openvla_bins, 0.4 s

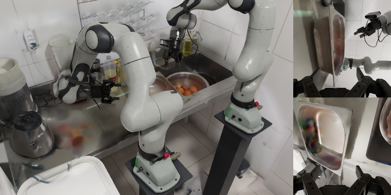R 155 -186 1458, -14 99 7, 76 6 65, 88. L -151 -33 1337, 95 0 31, 18 -82 -54, 88. Camera 962, 1 -77 -63

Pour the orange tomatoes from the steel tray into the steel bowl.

128 128 128 128 128 128 255 128 128 128 128 128 128 255
